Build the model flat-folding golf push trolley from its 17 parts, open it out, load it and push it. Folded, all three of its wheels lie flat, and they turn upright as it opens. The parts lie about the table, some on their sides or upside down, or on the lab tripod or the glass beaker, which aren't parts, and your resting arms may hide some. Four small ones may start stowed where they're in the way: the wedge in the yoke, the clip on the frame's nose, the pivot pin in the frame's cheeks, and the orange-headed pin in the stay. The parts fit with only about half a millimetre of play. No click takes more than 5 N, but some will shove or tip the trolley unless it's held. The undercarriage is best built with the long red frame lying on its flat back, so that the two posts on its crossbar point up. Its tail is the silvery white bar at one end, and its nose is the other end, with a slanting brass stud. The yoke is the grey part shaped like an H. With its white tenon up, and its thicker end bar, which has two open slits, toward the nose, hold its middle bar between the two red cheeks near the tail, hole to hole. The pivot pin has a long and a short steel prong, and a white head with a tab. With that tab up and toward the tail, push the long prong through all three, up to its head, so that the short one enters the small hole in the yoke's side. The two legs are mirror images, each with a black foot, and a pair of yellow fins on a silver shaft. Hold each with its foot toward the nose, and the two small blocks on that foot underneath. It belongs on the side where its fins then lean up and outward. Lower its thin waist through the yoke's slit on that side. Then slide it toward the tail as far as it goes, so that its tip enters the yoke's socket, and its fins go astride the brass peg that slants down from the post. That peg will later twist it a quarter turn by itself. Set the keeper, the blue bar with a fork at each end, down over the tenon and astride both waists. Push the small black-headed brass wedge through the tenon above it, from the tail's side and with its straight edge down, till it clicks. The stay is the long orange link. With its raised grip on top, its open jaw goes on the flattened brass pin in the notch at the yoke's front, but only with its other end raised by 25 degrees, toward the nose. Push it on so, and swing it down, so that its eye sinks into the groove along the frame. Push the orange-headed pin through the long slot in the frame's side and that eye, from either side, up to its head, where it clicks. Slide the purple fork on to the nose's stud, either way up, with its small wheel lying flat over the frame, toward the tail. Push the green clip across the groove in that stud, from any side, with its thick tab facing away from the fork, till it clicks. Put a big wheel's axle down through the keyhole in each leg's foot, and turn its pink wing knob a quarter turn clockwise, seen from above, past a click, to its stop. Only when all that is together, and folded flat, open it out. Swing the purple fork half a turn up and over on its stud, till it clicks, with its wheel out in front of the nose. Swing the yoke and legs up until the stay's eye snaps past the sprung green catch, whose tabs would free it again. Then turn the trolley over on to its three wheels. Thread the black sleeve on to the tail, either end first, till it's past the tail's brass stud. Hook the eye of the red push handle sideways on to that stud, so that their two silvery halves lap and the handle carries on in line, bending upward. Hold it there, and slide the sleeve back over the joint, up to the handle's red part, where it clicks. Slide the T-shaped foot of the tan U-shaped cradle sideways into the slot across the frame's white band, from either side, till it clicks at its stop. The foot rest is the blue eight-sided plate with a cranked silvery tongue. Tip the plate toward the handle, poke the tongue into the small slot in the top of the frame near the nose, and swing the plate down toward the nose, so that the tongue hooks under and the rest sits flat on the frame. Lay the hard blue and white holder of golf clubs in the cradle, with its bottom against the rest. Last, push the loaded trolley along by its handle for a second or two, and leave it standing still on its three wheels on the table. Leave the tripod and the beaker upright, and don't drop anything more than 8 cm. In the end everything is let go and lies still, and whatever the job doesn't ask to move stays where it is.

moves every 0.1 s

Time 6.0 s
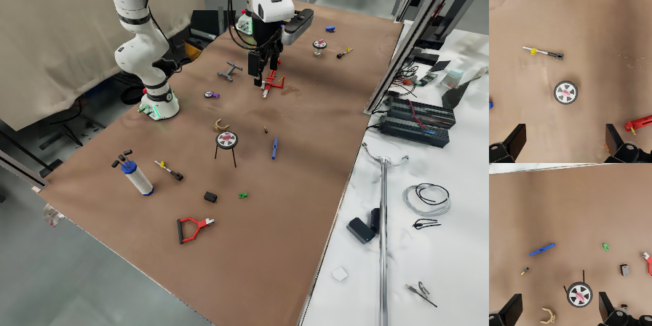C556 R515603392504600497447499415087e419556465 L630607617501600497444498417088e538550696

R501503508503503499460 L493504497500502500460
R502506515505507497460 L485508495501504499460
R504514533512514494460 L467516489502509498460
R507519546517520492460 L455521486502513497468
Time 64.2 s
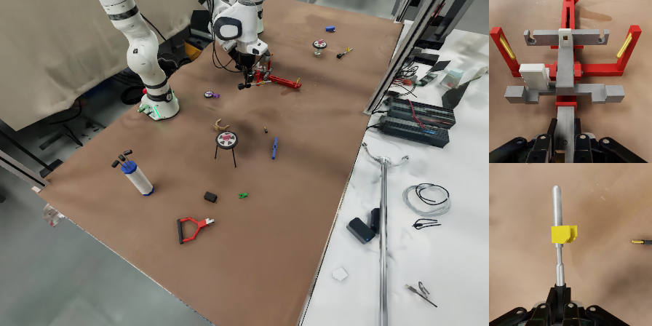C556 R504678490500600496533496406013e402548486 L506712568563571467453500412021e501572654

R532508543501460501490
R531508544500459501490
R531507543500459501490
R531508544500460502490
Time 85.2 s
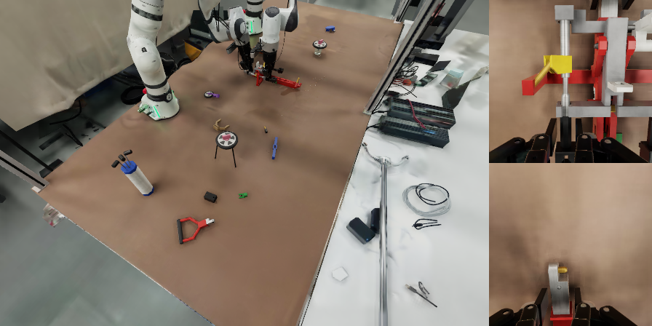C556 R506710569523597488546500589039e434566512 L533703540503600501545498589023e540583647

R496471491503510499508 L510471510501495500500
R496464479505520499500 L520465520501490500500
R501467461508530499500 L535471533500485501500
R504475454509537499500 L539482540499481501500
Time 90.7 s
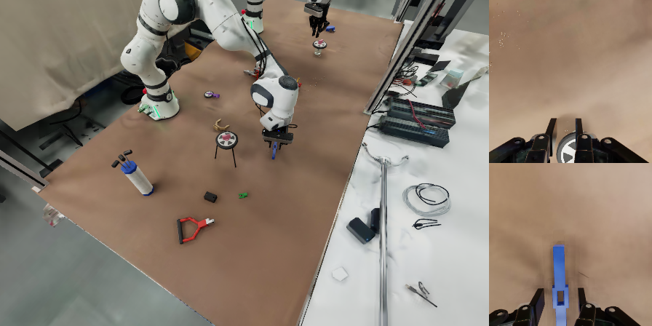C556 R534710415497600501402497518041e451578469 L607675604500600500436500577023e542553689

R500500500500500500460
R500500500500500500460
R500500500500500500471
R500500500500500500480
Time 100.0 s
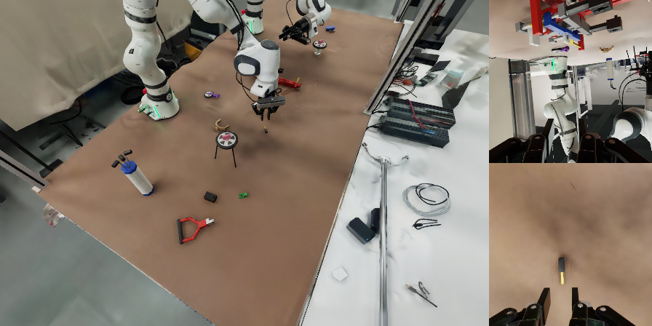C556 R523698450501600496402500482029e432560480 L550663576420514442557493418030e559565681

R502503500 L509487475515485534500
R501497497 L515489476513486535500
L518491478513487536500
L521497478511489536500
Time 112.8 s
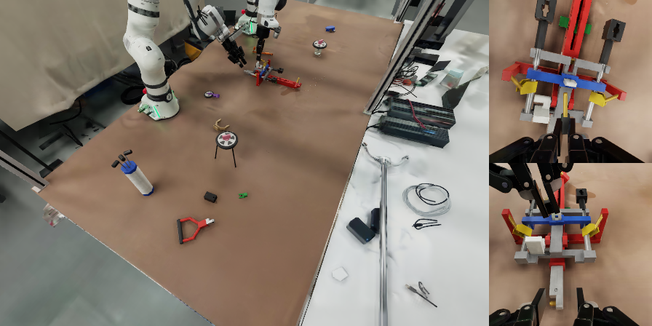C556 R498701571560572466454497411039e425564520 L517688564489599487471485405009e523558670

R515519502503499496500 L492526500515522486491
R504510501 L497530493508512492491
R501497502 L507524499503505498491
R499498499 L504509499
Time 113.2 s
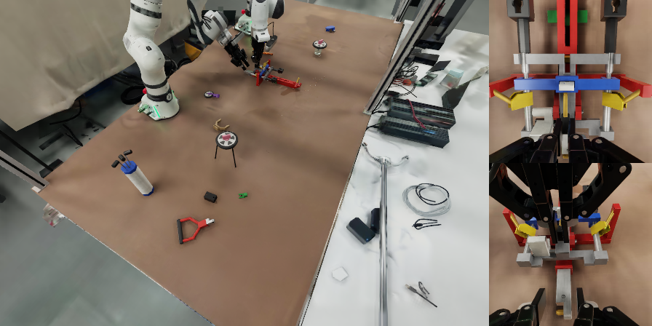C556 R501705571563571468454500411039e428567522 L516698563498600500455499411009e522564661

R498501498 L499497499
hold
L499502501
hold
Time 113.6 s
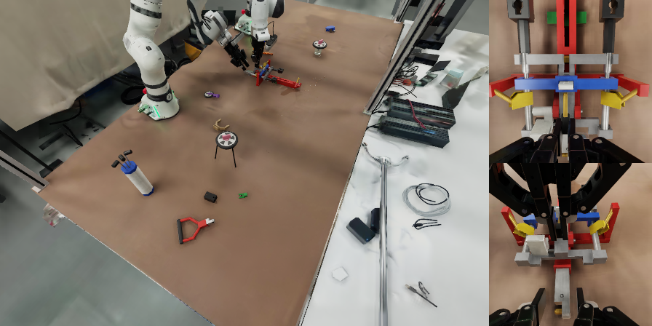C556 R501705571562571468454500411039e428567522 L516698563498600500455499411009e522564661

hold
hold
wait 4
R503504499
R507507497
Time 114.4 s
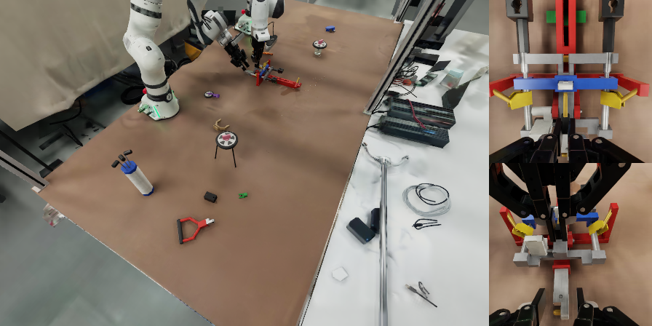C556 R502705570562571467454499411039e428567522 L516698563498600499455499411009e522564661

R513514496
R517519495
R512515497
R506507500
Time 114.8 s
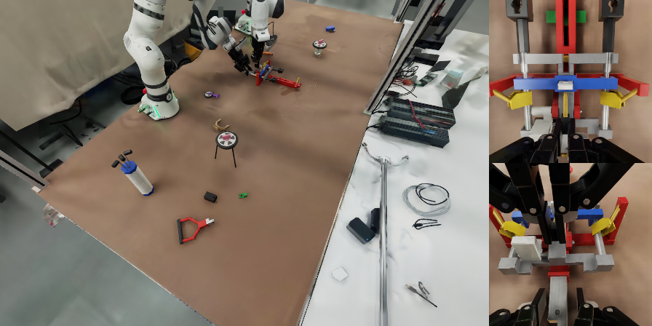C556 R506711568562571467454499411039e432570523 L516698563498600499455499411009e522564661

R501500502
hold
hold
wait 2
R500500501501499499460
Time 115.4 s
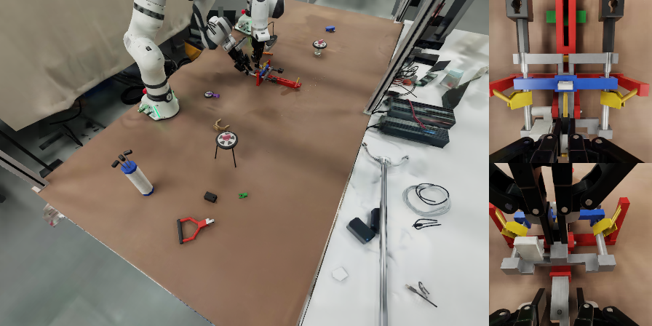C556 R507711568562571468454500411038e432570523 L516698563498600499455499411009e522564661

R500500501501499499460
R500500500500500500464
R501500500500500500474
R501500500500500500479
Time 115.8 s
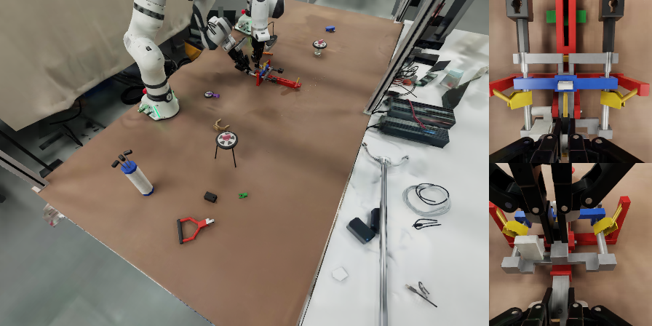C556 R506711568563571468454500411021e432570523 L516698563498600499455499411009e522564661

R500500500500500500479
R500500500500500500479
hold
L499500500502500504491
L498501500504500508491
L499501500505500510491
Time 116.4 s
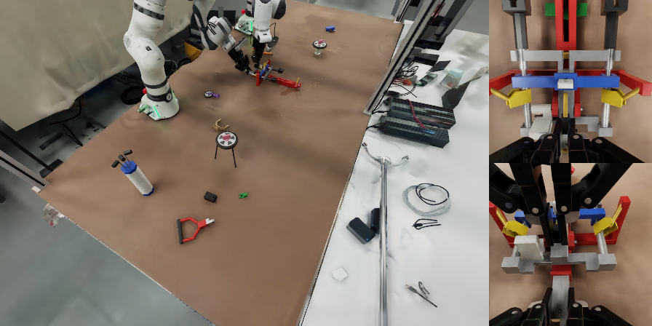C556 R506711568563571468454500411021e432570523 L515698563490600503455498411009e524565660

L499501500505500510491
L497500501503500506491
hold
hold
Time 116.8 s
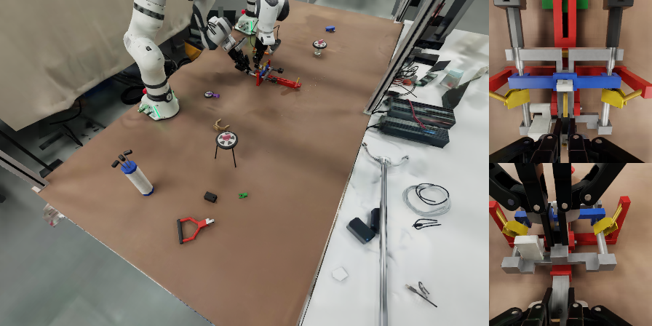C556 R506711568563571468454500411021e432570523 L515698563483598506455498410009e527566659

hold
hold
hold
hold
L500500501499500499491
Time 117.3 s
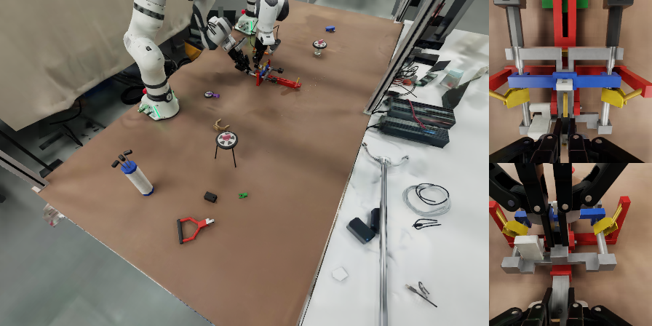C556 R506711568563571468454500411021e432570523 L515698563483598506455498410009e527566659

L502500500
L504500498
L505500497
L504500497
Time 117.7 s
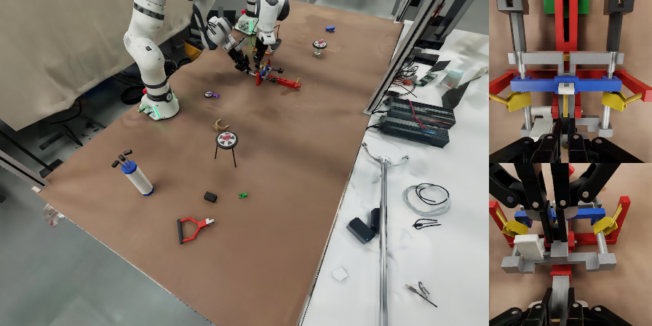C556 R506711568563571468454500411021e432570523 L516698563484599505456497410009e527566659

L503501498
L503500499
L503500498
L502500496
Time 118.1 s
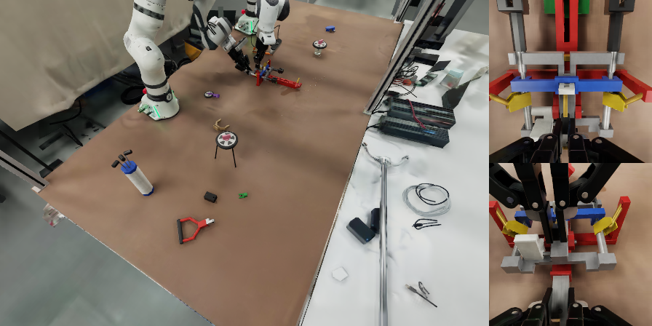C556 R507711568563571468454500411021e432570523 L517698563484599505456498410009e527566659

L502500497
L503500497
L506500496
L508500495
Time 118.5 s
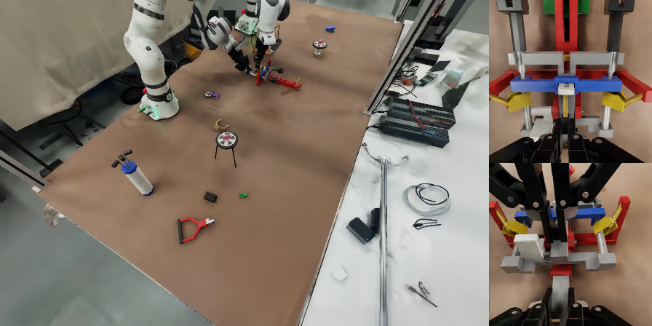C556 R507711568563571468454500411021e432570523 L517698562484599506456498410009e527567659

L511500494
L513501493
R498501502 L512501493
R497501502 L513502493
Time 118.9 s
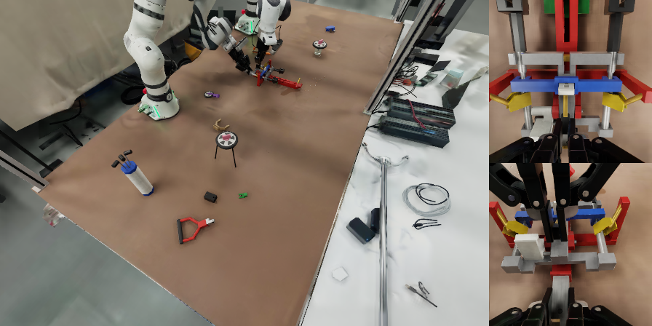C556 R508711567563571468454500411021e432571523 L518698562483598506455498410009e527567658

R496501503 L515502492
R496501503 L515502492
R495501504 L514502493
R494501505 L512503494
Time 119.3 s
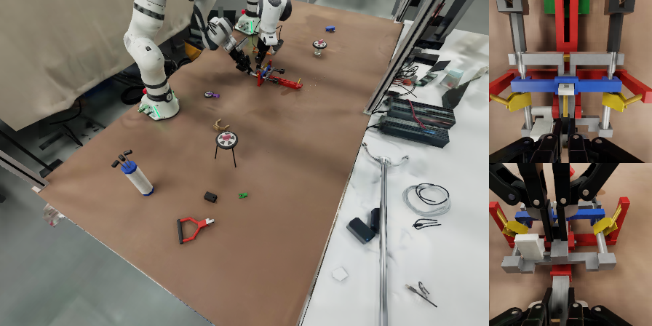C556 R508711567563570467454500411021e432571523 L518698561483598506455498411009e528567658

R494501505 L512503495
R494501505 L512503495
R494501505 L512503495
R494501505 L512503495
R494501505 L512503495
R494501505 L512503495
R494501505 L512503495
R494501505 L512503495
R494501505 L512503495
R494501505 L512503495
R494501505 L512503495
R494501505 L508502497
R494501505 L504501499499500499491
R494500505 L500501500
R494500504 L498500501500500500491
R496500502 L499500500
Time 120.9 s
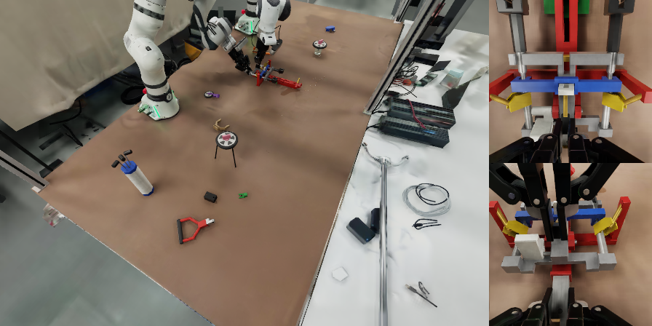C556 R507711568563571468454500411021e432571523 L517698562483598507455499411009e527567658

R498500501 L499497500
L498495500
L498493500
L497492501
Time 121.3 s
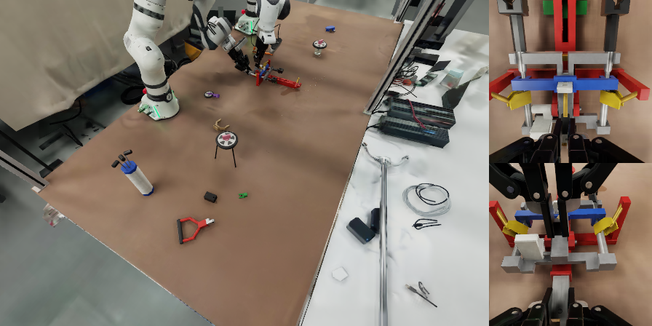C556 R506711568563571468455500411021e432570523 L516696562483598506455498411009e527566659

L498495501
L498498501
hold
hold
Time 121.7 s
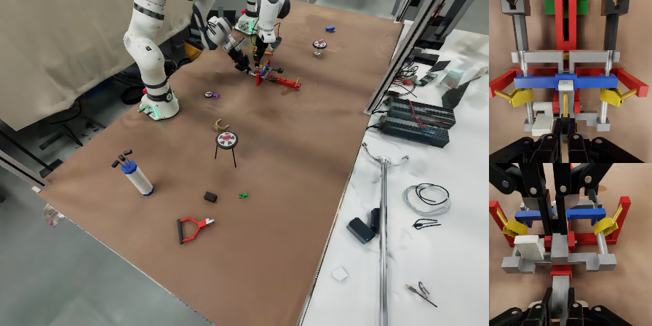C556 R506711568563571468455500411021e432570523 L516696563484598506455498411009e527565660

R501500499500500500514
R501499499500500500510
R501500499500500500510
hold
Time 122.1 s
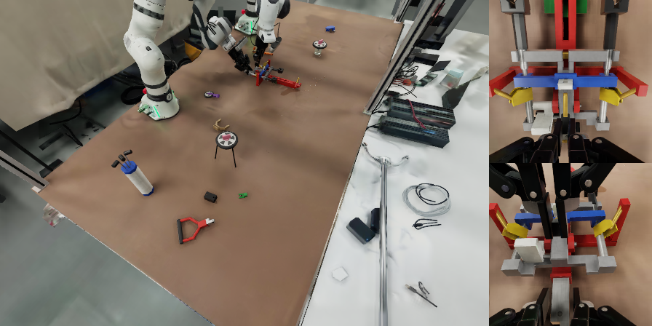C556 R507711568563571468454500411031e432570523 L516695563483598506455498411009e527565660

hold
hold
hold
R494494504 L500492500
R489487507 L500484500
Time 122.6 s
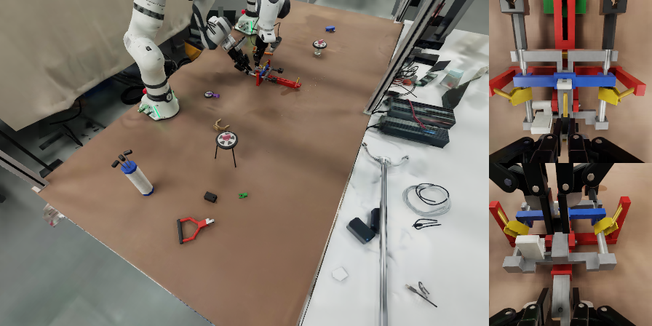C556 R505710569563571469455501411031e431569522 L516694562483598506455498411009e527565661

R484467498499505502500 L509472497494510504491
R483453486498510504500 L517466495488520508491
R489456463498518510500 L529468493481525510491
R494469445498525515500 L529474493479527509491
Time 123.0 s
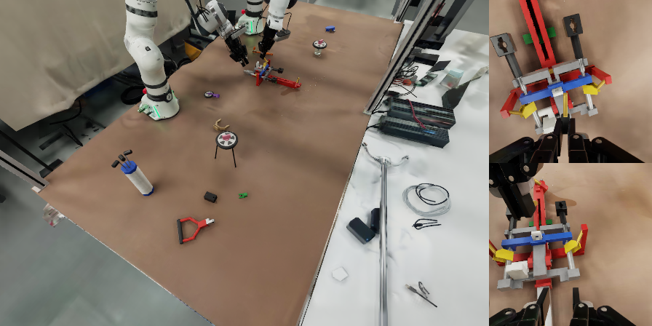C556 R500694559548576456438494422031e423561515 L524680559473596493432476431009e531560668

R500489463499516511500 L516485495486517506491
R494488469501518513500 L517484494486517505491
R486495481501513508500 L510488494489514502491
R490485465502519515500 L521483494485515504491
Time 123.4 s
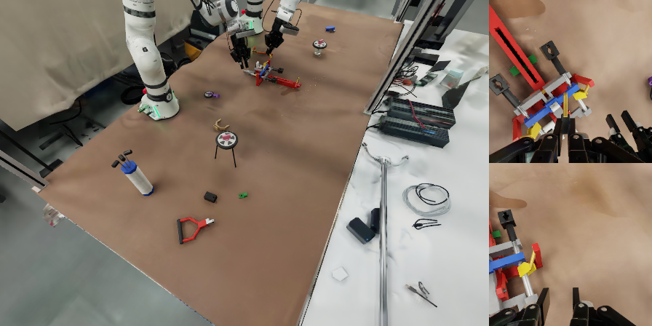C556 R498689546523582448422483440031e422558510 L532674556464591482420460456009e535559672

R493492477502513508500 L513490497489513502491
R485490475506520516500 L519483493483514503491
R487494489504514509500 L512489496488512500491
R483489479507520516500 L521482493482516502491
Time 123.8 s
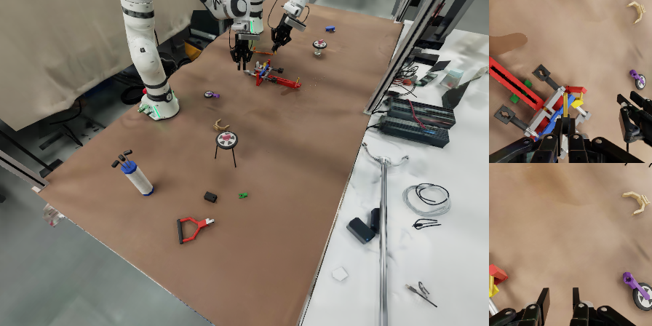C556 R493686537494587451413472460031e423557505 L539668554457586472414451483009e540558675

R479487484512527519500 L526479492476523500491
R476483486519532525500 L533473488471523501491
R488480500522530520500 L524483493479516500491
R489483513524529518500 L510490494488509500491
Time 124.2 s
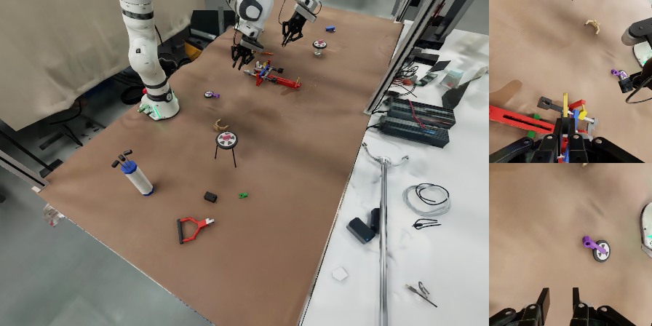C556 R485680534453587489413452489031e425556497 L550660550447574459415452523009e545559678

R503480520527528514500 L500497496495504499491
R514477520529529512500
R530475520531529507500
R539474519532528504500
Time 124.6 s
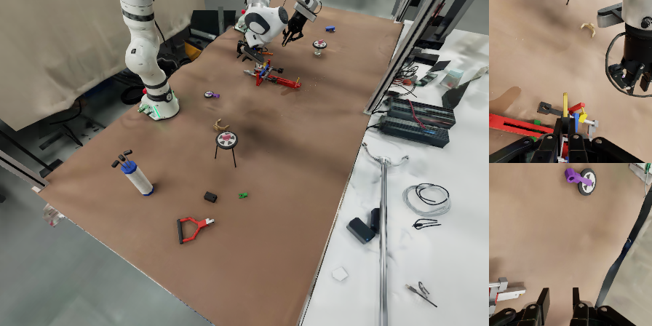C556 R495670542450572548419441502031e428557490 L550659549446573458416453526009e546559678

R550472510530527499500
R554472504529526497500
R557474495526525494500
R557477489523523493500
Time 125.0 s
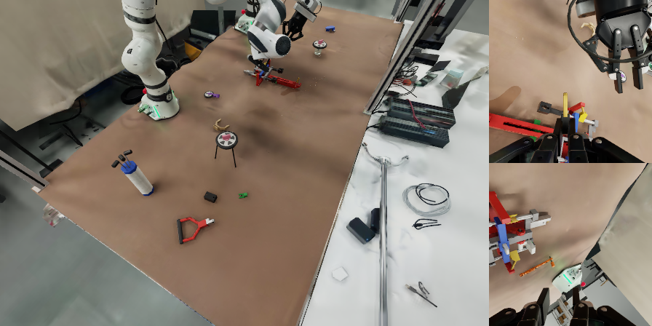C556 R515659542476548584418443509031e432559483 L550659549447573458416453526009e546559678

R556480480520522491500
R555480475519521490500
R550490471517520490500
R548499471515519490500
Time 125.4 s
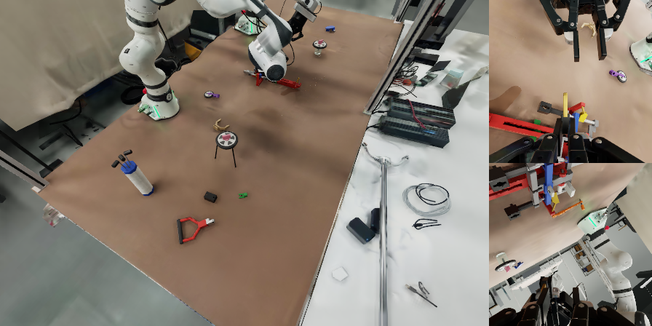C556 R541652529515521597415452523031e437563476 L550659549447573458415454526009e546559678

R529505491509511494500
R512506510503503498500
R502500516
R503499504
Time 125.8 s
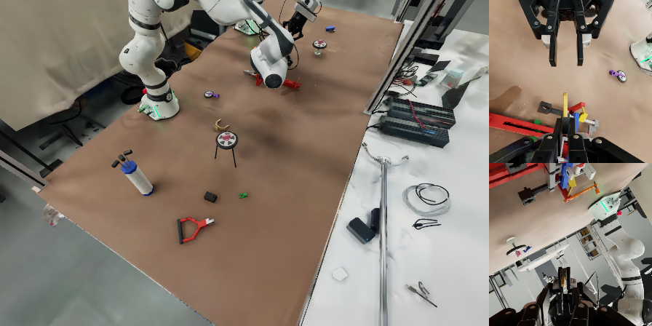C556 R547654531521516596415454526031e441567475 L550659549447573458415454526009e546559678

R499499496
R498499499
R498500502
hold
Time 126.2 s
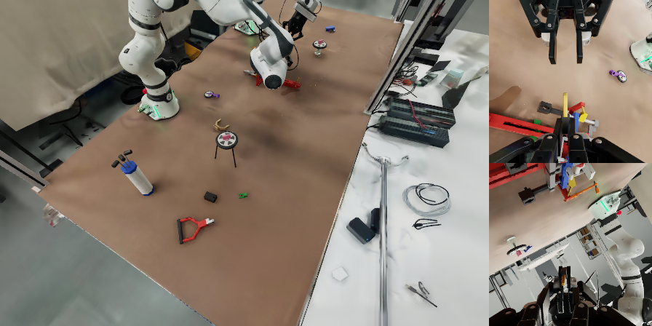C556 R547654530521515597415454526031e441566475 L550659549447573458415454526009e546559678

hold
hold
R501500505500500500491
R502500509499500500491
R506503521499500499494
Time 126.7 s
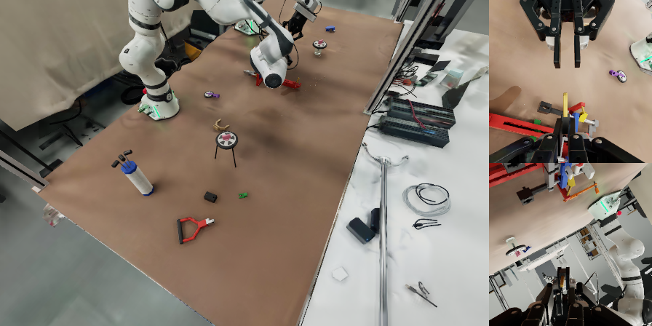C556 R547654533521516597415454526022e441567476 L550659549447573458415454526009e546559678

R509504530
R508505528
R506505519
R504501507
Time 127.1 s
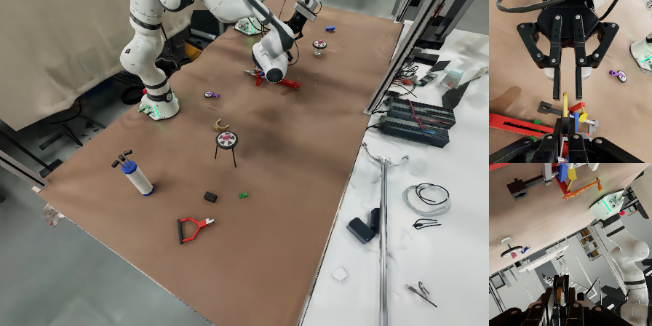C556 R549656543521516596415455526022e442568478 L550659549447573458415454526009e546559678

R503501504
R503501503
R502501502
R502501501
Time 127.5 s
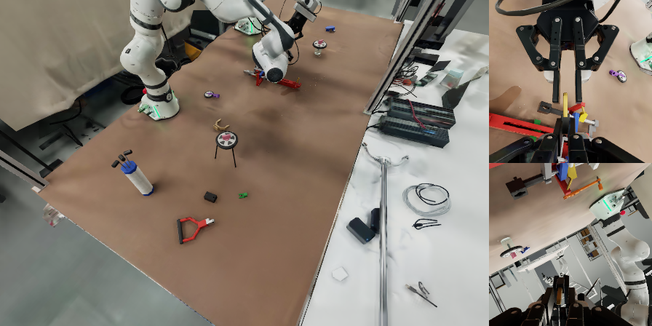C556 R549656543521516596415455526022e443568479 L550659549447573458415454526009e546559678

R502501501
R502501501
hold
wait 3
R500500500500499500478
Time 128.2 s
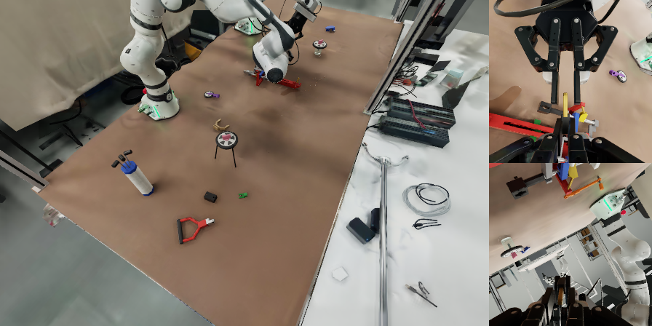C556 R550656544521516596415455526020e443568479 L550659549447573458415454526009e546559678

R500499500500499500478
R499500500500499500481
R499500499500500500491
R499500499500500500495
